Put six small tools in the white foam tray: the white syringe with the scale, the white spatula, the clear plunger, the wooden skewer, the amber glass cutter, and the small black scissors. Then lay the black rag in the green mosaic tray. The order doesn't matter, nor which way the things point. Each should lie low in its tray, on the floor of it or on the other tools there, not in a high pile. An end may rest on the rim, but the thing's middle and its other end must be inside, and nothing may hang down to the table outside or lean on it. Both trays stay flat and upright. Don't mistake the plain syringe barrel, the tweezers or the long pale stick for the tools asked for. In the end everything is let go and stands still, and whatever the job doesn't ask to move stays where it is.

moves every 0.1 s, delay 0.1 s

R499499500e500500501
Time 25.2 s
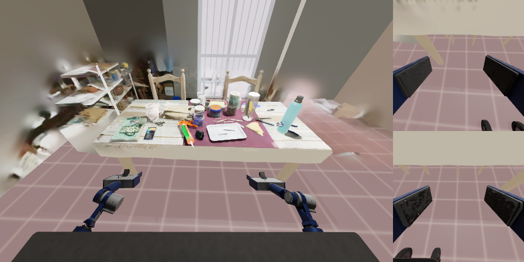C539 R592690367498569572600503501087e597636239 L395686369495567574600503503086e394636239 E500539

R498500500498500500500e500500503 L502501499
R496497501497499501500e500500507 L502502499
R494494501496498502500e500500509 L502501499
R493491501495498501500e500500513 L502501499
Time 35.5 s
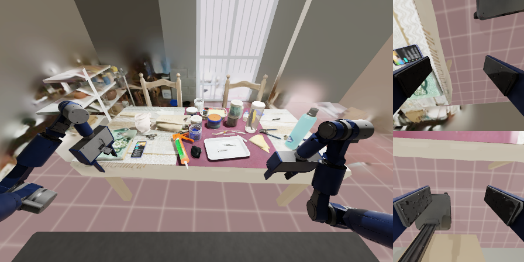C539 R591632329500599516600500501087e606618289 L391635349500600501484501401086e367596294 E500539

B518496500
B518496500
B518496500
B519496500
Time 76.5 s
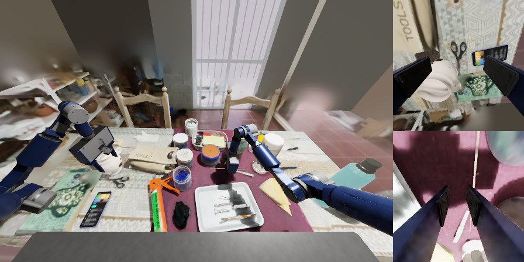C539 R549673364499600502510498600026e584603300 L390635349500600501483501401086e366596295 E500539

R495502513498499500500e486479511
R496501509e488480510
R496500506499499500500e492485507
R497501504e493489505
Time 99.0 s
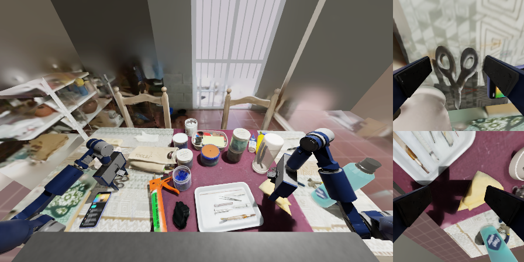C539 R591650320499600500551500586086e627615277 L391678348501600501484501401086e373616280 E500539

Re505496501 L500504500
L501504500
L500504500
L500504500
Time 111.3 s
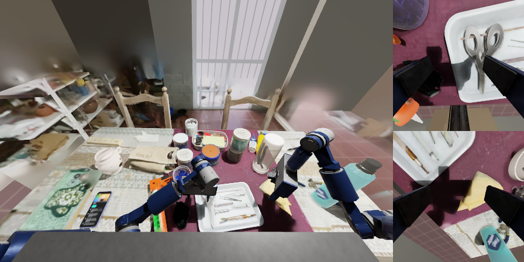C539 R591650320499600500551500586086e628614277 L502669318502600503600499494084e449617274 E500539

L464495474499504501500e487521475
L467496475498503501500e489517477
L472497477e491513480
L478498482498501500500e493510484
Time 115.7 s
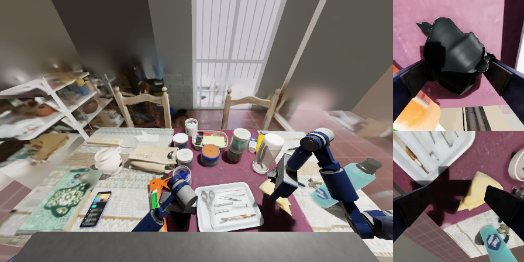C539 R591650320499600500551500586086e628614277 L483681306500600501599500488077e442629253 E500539

L500500499500500500495
L500494499500500500507
L500489499
L500487500
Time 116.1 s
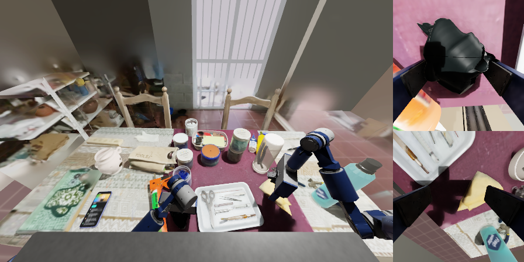C539 R591650320499600500551500586086e628614277 L482680305500600500599500488077e443629253 E500539

L500486501
L500486500
L500486500
L500486500
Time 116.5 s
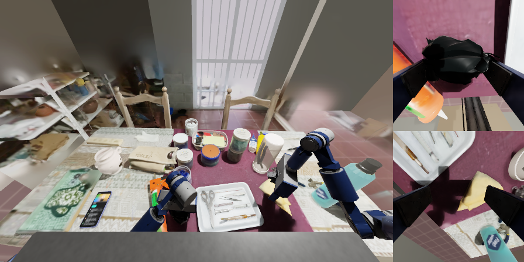C539 R591650320499600500551500586086e628614277 L482673305500600500599500489077e445628254 E500539

L500489500
L500495500e507497498
Le506498497
hold
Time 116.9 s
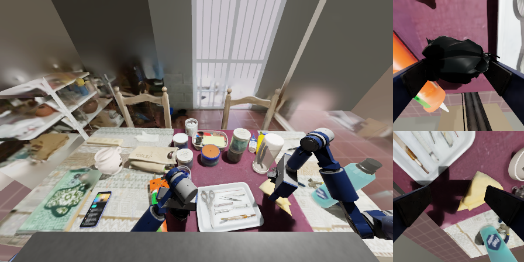C539 R591650320499600500551500586086e628614277 L482670305500600501599500488077e447627254 E500539

hold
hold
L498494504501499499500e500499503
L490480515503495497500e499498509
L480464526506491494500e496497517
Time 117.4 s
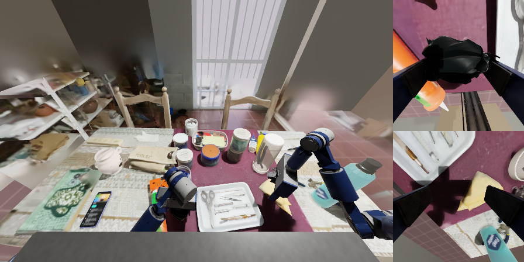C539 R591650320499600500551500586086e628614277 L482668307502600502599498490077e447627255 E500539

L472452532508489491500e494496522
L467445532510488489500e494494525
L466445527511488489500e494493525
L468451520510490489500e494493523
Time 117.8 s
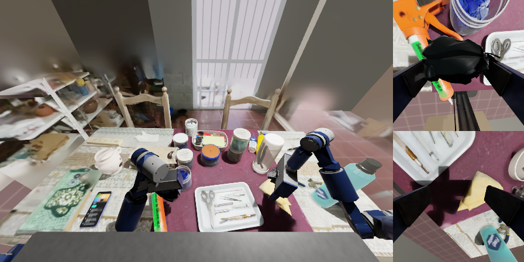C539 R591650320499600500551500586086e628614277 L468644321516597518598482508077e445624264 E500539

L474462513508493491500e495494519
L485477506505496495500e497496511
L495492502502498498500e499498504
hold
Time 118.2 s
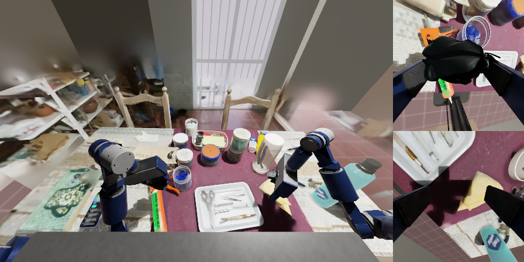C539 R591650320499600500551500586086e628614277 L460633324523594526595473512077e443622270 E500539

hold
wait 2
L497501502500500501500e499500501
L490505506500500503500e496501503
L481510510499501506500e491502504
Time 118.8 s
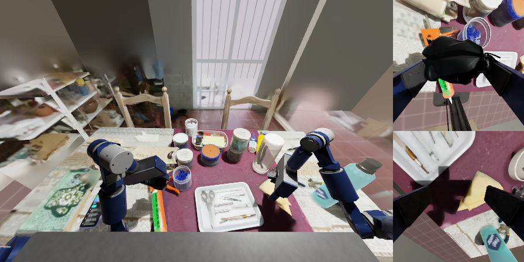C539 R591650320499600500551500586086e628614277 L459633325522594527596474513077e442623271 E500539

L471514514499501508500e487503507
L461517518498501510500e484503508
L451520520497501511500e480502510
L442520521496501512500e477502511
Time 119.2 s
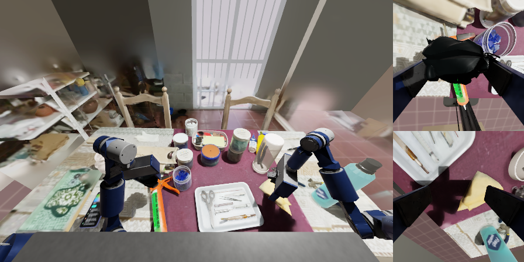C539 R591650320499600500551500586086e628614277 L442641333508597523599489511077e435624274 E500539

L433521520495501512500e475501512
L424520517494500512500e472501512
L418519512493500511500e470499512
L414516508493501509500e469497513
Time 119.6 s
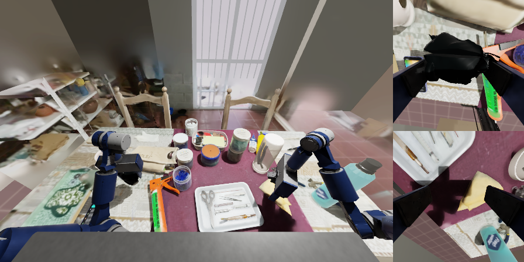C539 R591650320499600500551500586086e628614277 L410650340491599514599508509077e424623279 E500539

L412514501492500507500e469495513
L412513494492499505500e469494513
L415511489492500503500e469492512
L419509483493500500500e470491511
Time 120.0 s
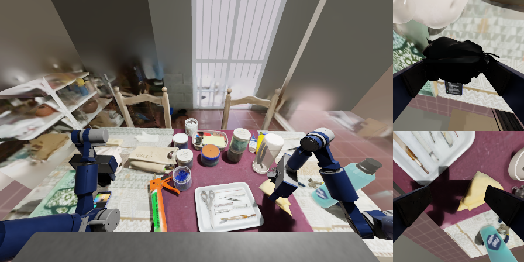C539 R591650320499600500551500586086e628614277 L377656339484599504599516506077e412622284 E500539

L427509479495500498500e472490510
L435508477497500497500e474489509
L445509476498500495500e476489508
L453509476499500494500e477488507
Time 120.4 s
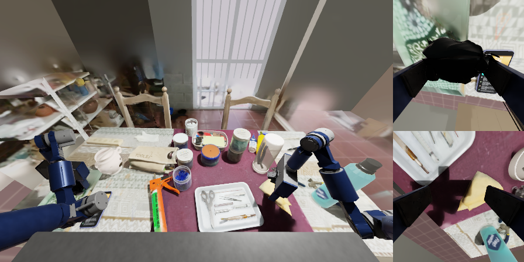C539 R591650320499600500551500586086e628614277 L347660330487599497599513503077e400617289 E500539

L462508478501501494500e480489506
L469508480502501494500e482490505
L477507485502501495500e485491504
L484506489503501496500e489493503
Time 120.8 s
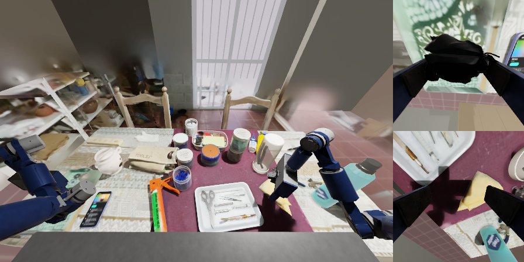C539 R591650320499600500551500586086e628614277 L331664321496600498600504501077e392613291 E500539

L489504492502501497500e492495502
L494502496e495497502
L498501499e498499501
hold
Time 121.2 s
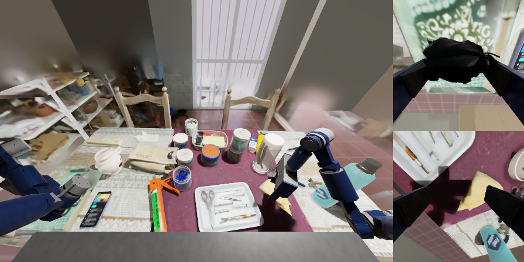C539 R591650320499600500551500586086e628614277 L327666319500600500600500500077e389611292 E500539

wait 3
L500506500
L500510500
L500510500
L500510499
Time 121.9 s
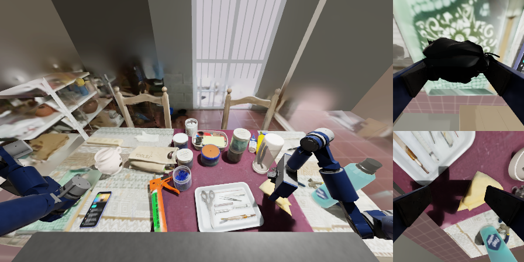C539 R591650320499600500551500586086e628614277 L327668319499600500600501500077e389611292 E500539

L500509500
L500508500
L500506500
L500505500
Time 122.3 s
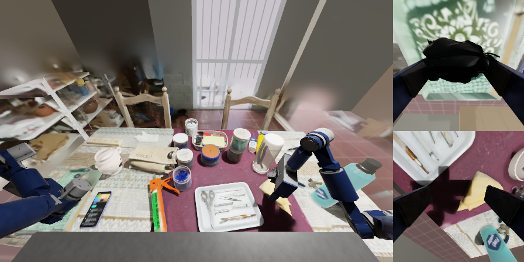C539 R591650320499600500551500586086e628614277 L327671319499600500600501500077e390612291 E500539

L500505500
L500506500
L500505500
L501505500
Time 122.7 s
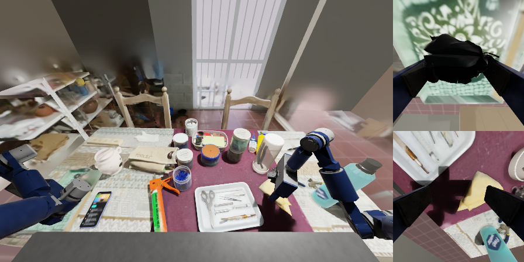C539 R591650320499600500551500586086e628614277 L327673319499600500600501500077e390613290 E500539

L501505499
L500505499
L500504500
L500504500
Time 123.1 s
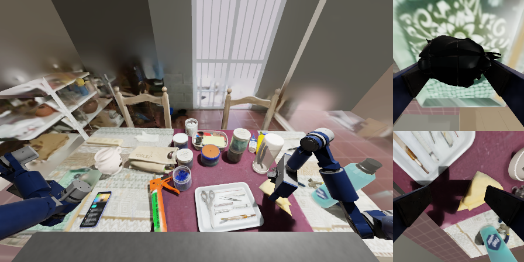C539 R591650320499600500551500586086e628614277 L327675319499600500600501500076e390613290 E500539

L500505500
L500505500501500499507
L500504500
L500504500
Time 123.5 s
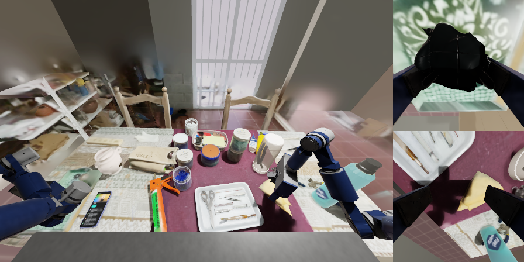C539 R591650320499600500551500586086e628614277 L327677319500600501600500500075e390614289 E500539

L500503500
hold
hold
hold
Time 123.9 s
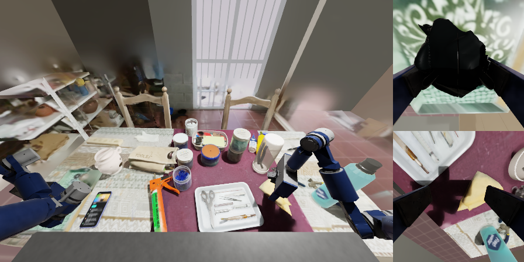C539 R591650320499600500551500586086e628614277 L327678319500600501600500500075e390614289 E500539

hold
L500501500500499500514
L500501500500500500511
hold
hold
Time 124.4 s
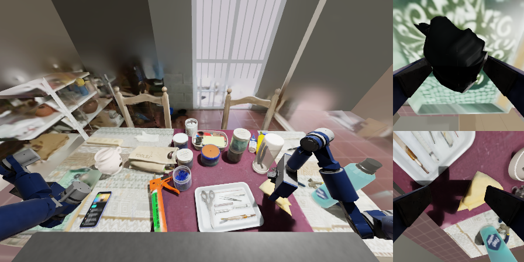C539 R591650320499600500551500586086e628614277 L327679319500600501600500500085e390614289 E500539

hold
hold
L500494500
L500488500
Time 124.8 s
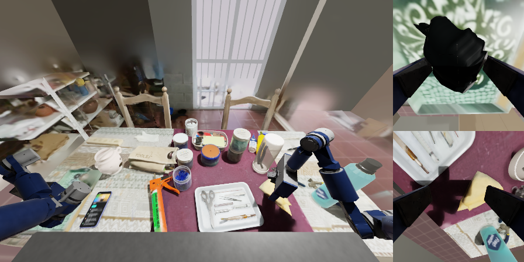C539 R591650320499600500551500586086e628614277 L327678319501600501600499500085e390614289 E500539

L500486500
L500486500
L500486500
L500486500
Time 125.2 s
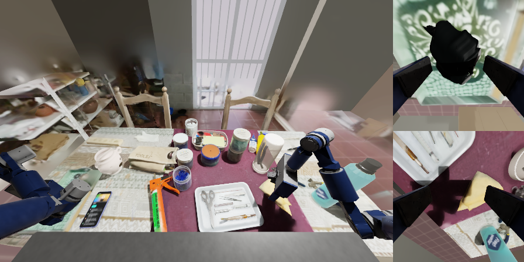C539 R591650320499600500551500586086e628614277 L327673318501600501600499501085e390613290 E500539

L500489500
L500495501
hold
hold
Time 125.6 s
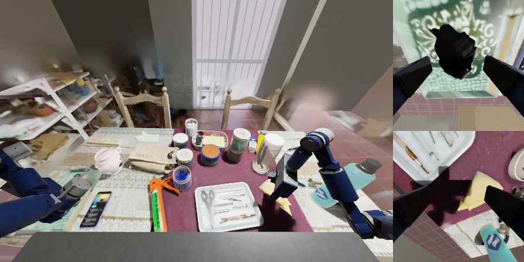C539 R591650320499600500551500586086e628614277 L327669318501600501600499500085e389611292 E500539

hold
L498484496499500501500e500495505
L496453486e497482516
L498434478e495472522
L503447482e496477517
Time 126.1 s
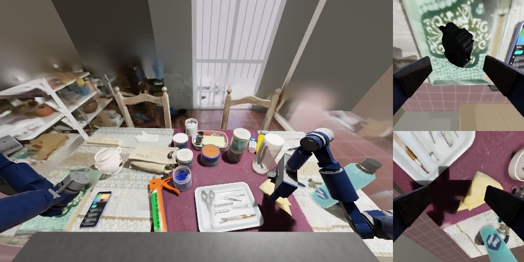C539 R591650320499600500551500586086e628614277 L326656314500600500600500499085e389607295 E500539

L503477494e498489508
L501496500
hold
hold
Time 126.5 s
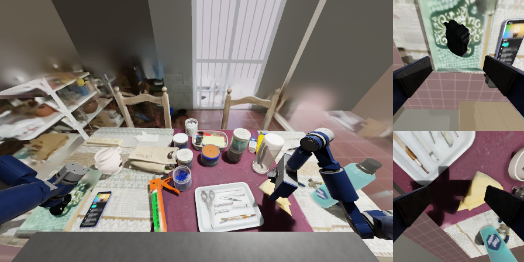C539 R591650320499600500551500586086e628614277 L327646311500600500600500500085e388602299 E500539

hold
hold
hold
hold
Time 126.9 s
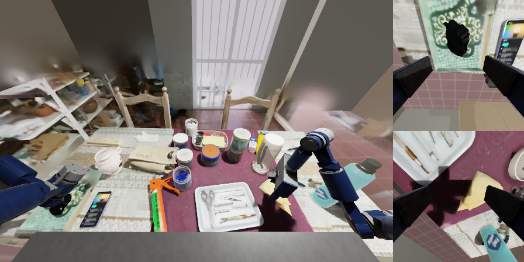C539 R591650320499600500551500586086e628614277 L327646311500600500600500500085e388602299 E500539

hold
hold
hold
hold
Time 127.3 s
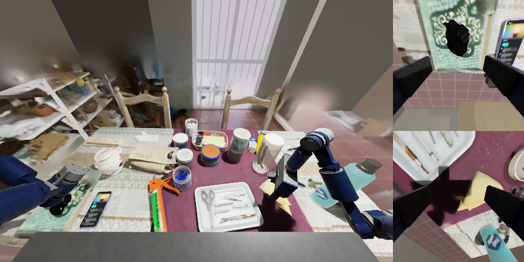C539 R591650320499600500551500586086e628614277 L327646311499600500600501500085e388602299 E500539

hold
hold
hold
hold
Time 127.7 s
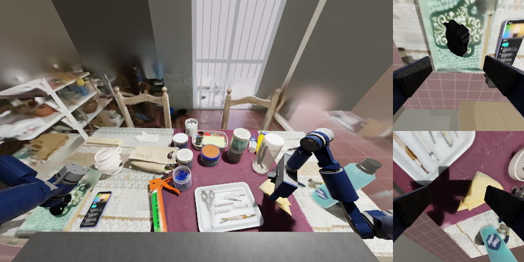C539 R591650320499600500551500586086e628614277 L327646311499600500600501500085e388602299 E500539

done
